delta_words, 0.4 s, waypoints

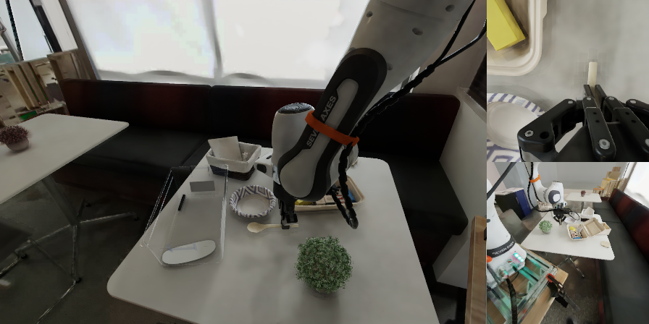R 86 533 472, -2 100 0, 7 0 -100, 10. Camera 580, -3 56 83, 100 6 0

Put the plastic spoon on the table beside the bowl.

R left 7 down 20 near 2 cw 1 tipright 1 close 10
